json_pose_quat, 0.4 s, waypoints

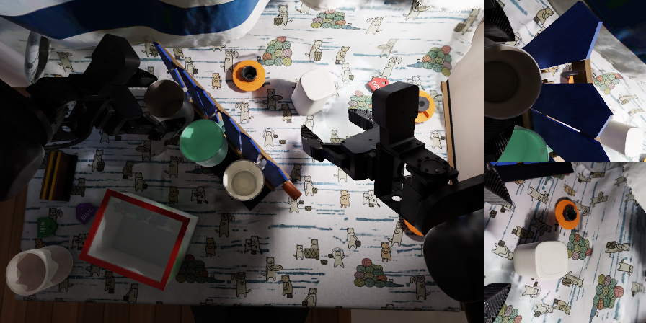R 324 -130 129, 60 31 -74, 37 -92 -8, 93. L 362 183 122, 36 -48 -80, -81 -59 -1, 94. Camera 157 24 691, 15 2 -99, 2 -100 -1
{"right": {"position": [0.324, -0.130, 0.129], "rotation": [0.106, -0.918, -0.164, -0.346], "gripper": 0.093}, "left": {"position": [0.362, 0.183, 0.122], "rotation": [0.137, 0.846, -0.431, 0.283], "gripper": 0.094}}

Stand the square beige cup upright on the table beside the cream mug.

{"right": {"position": [0.394, -0.129, 0.112], "rotation": [0.069, -0.931, -0.204, -0.294], "gripper": 0.092}, "left": {"gripper": 0.095}}
